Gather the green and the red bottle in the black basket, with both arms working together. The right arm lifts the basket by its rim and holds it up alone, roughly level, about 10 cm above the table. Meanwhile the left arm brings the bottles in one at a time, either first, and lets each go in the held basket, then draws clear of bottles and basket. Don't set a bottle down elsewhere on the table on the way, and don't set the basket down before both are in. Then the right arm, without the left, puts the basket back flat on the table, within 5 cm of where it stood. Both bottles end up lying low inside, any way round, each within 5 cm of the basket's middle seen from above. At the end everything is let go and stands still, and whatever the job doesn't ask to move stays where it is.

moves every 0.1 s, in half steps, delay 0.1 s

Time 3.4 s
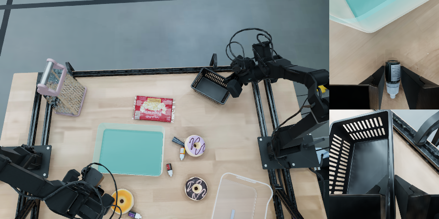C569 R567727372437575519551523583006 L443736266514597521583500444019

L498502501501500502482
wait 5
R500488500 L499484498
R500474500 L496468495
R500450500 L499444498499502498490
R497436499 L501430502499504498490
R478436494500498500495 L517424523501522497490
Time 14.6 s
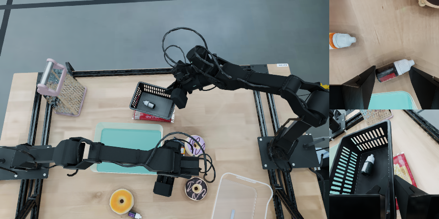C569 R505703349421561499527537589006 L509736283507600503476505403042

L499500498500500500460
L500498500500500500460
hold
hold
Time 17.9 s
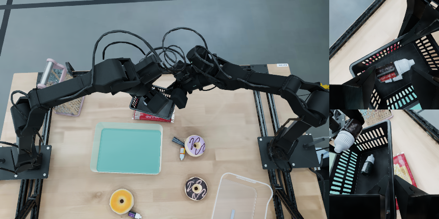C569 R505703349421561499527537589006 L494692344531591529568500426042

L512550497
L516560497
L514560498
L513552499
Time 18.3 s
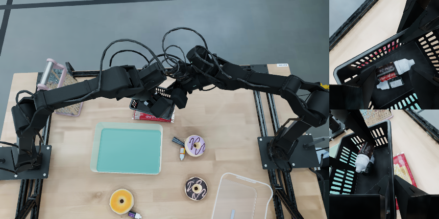C569 R505703349421561499527537589006 L496702343531591529568500426042

L508540499
L506528499
L504516498500500500514
L502506499502500499509
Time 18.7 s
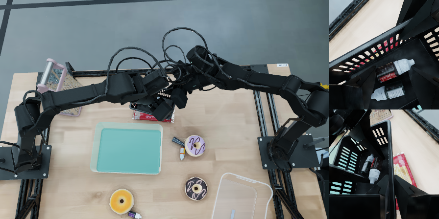C569 R505703349421561499527537589006 L497708343531591529568500426042

L500502500502500499507
hold
hold
hold
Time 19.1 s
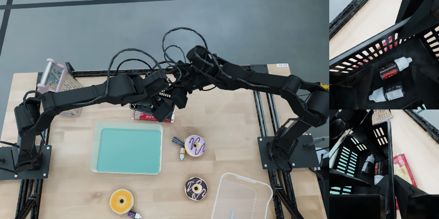C569 R505703348421561499527537589006 L497709343531590529568500426050

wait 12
L496486502
L494472501
L486448502
L479432503
L457432491500500500508
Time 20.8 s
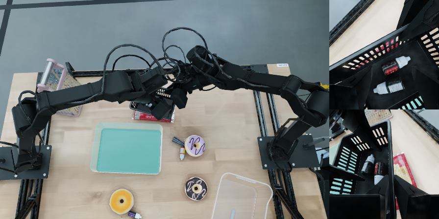C569 R505703348421561499527537589006 L495699343531590529568500427050

L439442476498500501508
L416460462499500503517
L404468455500502500513
L408478459500502500516
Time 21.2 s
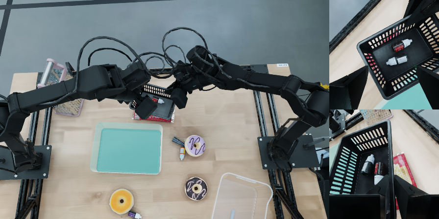C569 R505703348421561499527537589006 L480689337531591529568501426068

L422480466500500500509
L446484476498500501508
L464490483
L485496491
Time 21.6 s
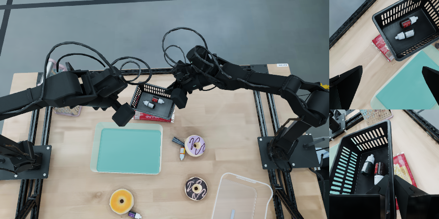C569 R505703348421561499527537589006 L468685332531591529567500426079

L495500498
hold
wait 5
R511502504
R524504509500502500495
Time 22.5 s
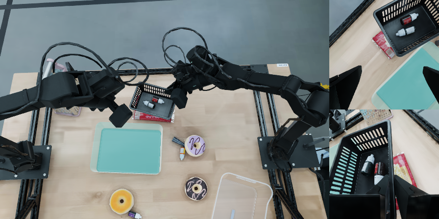C569 R506703349421561499527537589006 L467685331531591528567500426079

R547510517499506498495
R562514523499508498495
R579516531500510500495
R590518535500510500495
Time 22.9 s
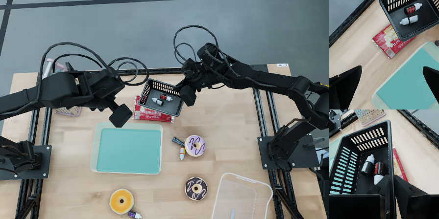C569 R517705353421561502531537587006 L467685332531591529567500426079

R595518537500510500495
R594518535500510500495
R593520534499510498495
R594518535499510498495
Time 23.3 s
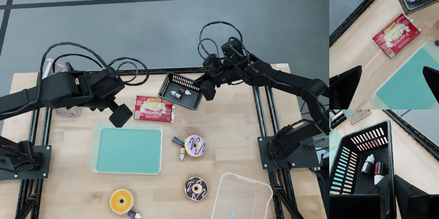C569 R536708361421561508538537585006 L467685331531591528567500426079

R594516535500510500495
R596516535500510500495
R589518533500510500495
R582518532500510500495
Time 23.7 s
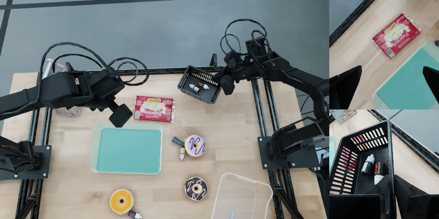C569 R555711368422561514544537582006 L467685331531591528567500426079

R558530523500506500495
R539540514499504498495
R518548505
R507550501
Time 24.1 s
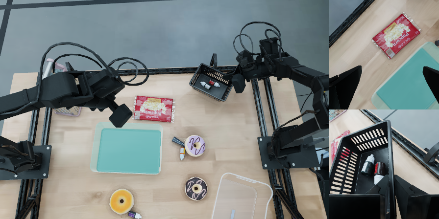C569 R563716371423561516546536581006 L467685331531591528567500426079

R500546500
R500540500
R502530499
R501524497
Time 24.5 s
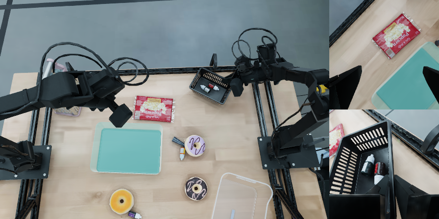C569 R564725371423562517547536581006 L467685331531591528567500426079

R499514498
R499504498
hold
hold
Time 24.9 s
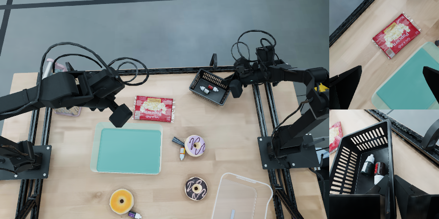C569 R564727371423561517546536581006 L467685331531591528567500426079

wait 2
R500502500498500501525
R500500500498500501525
R500500500500500500520
hold
R503486503
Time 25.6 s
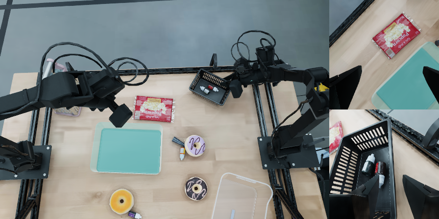C569 R564727371423561516546537581030 L467685331531591528567500426079

R504472505
R507446510500500500513
R508428514500500500513
R510418518503500501535
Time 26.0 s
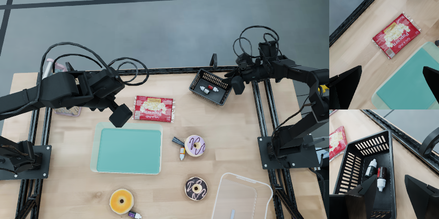C569 R565718372423562516546538580041 L467685331531591528567500426079

R509420516503500501528
R507440512500500500527
R505460507500500500513
R502482504500500500507
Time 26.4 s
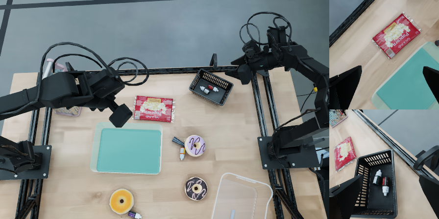C569 R566706375423561516546537580078 L467685331531591528567500426079

R501494502
hold
hold
hold
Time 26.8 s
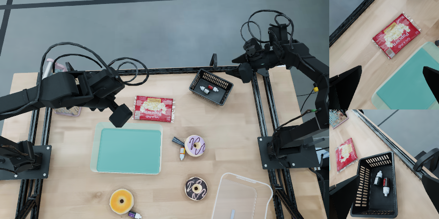C569 R566705375423561516546537580079 L467685331531591528567500426079

hold
hold
hold
hold
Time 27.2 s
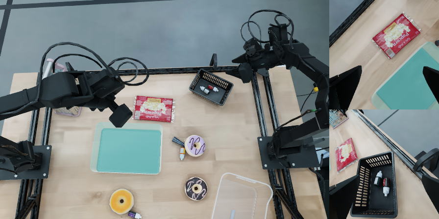C569 R566705375423561516546537581079 L467685331531591528567500426079

hold
hold
hold
hold
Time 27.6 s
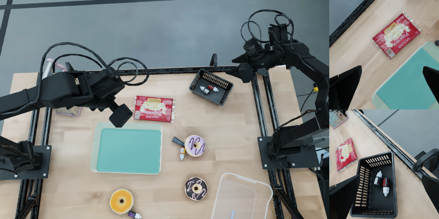C569 R567705375423561516546537581079 L467685331531591528567500426079

hold
hold
hold
hold
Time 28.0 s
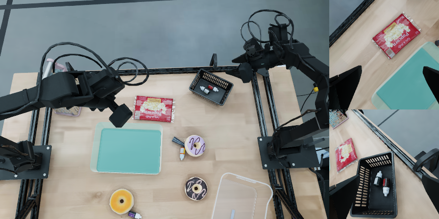C569 R567705375423561516546537581079 L467685331531591528567500426079

done
